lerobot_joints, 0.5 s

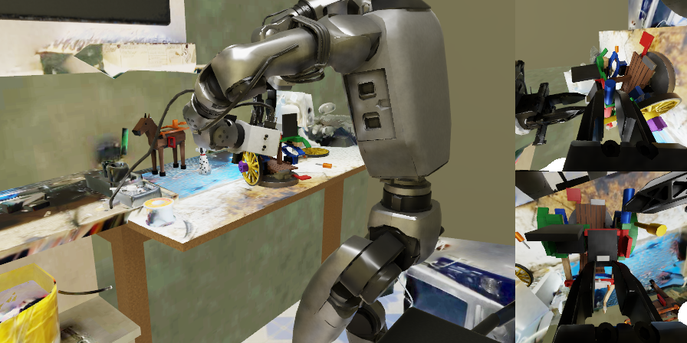R joints -124 -23 110 14 33 -12 60, 251 42 145, -7 7 -100, 28 96 5, 19. L joints -46 80 -65 6 65 -50 51, 200 94 109, 6 -96 -26, 2 26 -97, 11. Camera -363 749 302, 64 -71 -29, -74 -67 0
{"right_j1.pos": -123.9, "right_j2.pos": -23.3, "right_j3.pos": 110.2, "right_j4.pos": 13.5, "right_j5.pos": 33.2, "right_j6.pos": -12.1, "right_j7.pos": 59.6, "right_grip.pos": 23, "left_j1.pos": -45.7, "left_j2.pos": 79.6, "left_j3.pos": -65.2, "left_j4.pos": 5.7, "left_j5.pos": 64.8, "left_j6.pos": -50.0, "left_j7.pos": 50.8, "left_grip.pos": 14}

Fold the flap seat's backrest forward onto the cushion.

{"right_j1.pos": -122.1, "right_j2.pos": -22.2, "right_j3.pos": 110.7, "right_j4.pos": 15.8, "right_j5.pos": 32.0, "right_j6.pos": -13.3, "right_j7.pos": 59.1, "right_grip.pos": 24, "left_j1.pos": -45.7, "left_j2.pos": 79.6, "left_j3.pos": -65.2, "left_j4.pos": 5.7, "left_j5.pos": 64.8, "left_j6.pos": -50.0, "left_j7.pos": 50.8, "left_grip.pos": 0}
